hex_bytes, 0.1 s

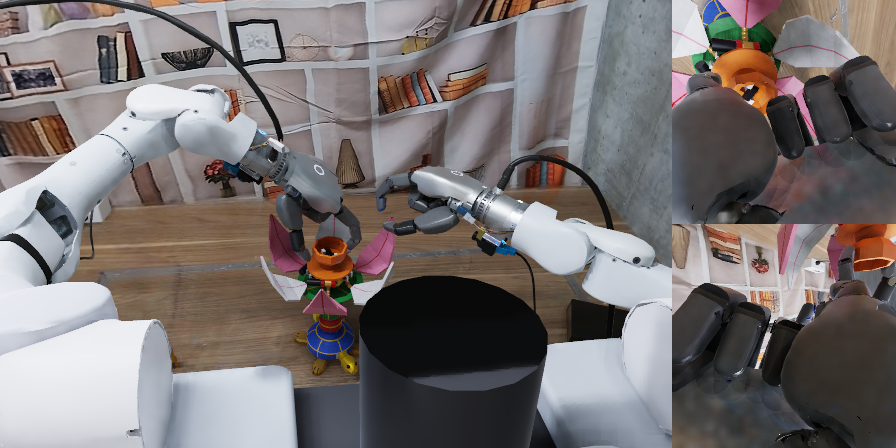R 77 518 725, -72 68 13, 23 41 -88, 23, tips -31 -155 226, -28 -184 226, -7 -148 128, 12 -151 122, 32 -151 116. L -20 571 714, 0 100 0, 91 0 42, 65, tips -50 132 234, -50 208 233, -12 147 136, 10 150 133, 29 151 125. Camera 813, 0 59 81, 100 0 0

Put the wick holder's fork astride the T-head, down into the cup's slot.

800800800800800800BFF8008008008008008008008008008008008008008008008077FD7B98008008004CA800800800800800800800800800800800800800800800
